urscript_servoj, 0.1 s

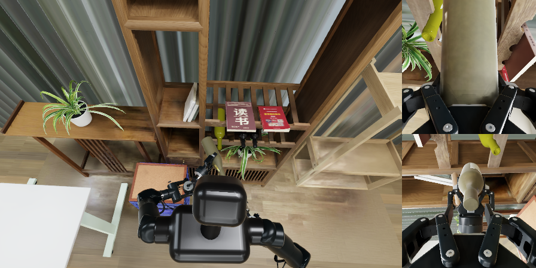R joints -20 -27 44 117 14 8 19, 296 -101 -266, 87 49 -6, -6 -1 -100, 56. L joints -36 5 -15 -78 -45 -16 -25, 453 -38 -283, 80 -60 -4, 7 2 100, 75. Camera -111 30 897, 52 2 -85, 5 -100 0
servoj([-0.3492, -0.4698, 0.7712, 2.0356, 0.2429, 0.1452, 0.3289]) # right
rq_move(91) # right
servoj([-0.6347, 0.0837, -0.2640, -1.3585, -0.7904, -0.2792, -0.4321]) # left
rq_move(37) # left

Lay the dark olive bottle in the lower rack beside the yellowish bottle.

servoj([-0.3488, -0.4669, 0.7669, 2.0323, 0.2388, 0.1371, 0.3298]) # right
rq_move(92) # right
servoj([-0.6409, 0.0804, -0.2634, -1.3577, -0.7876, -0.2783, -0.4300]) # left
rq_move(152) # left
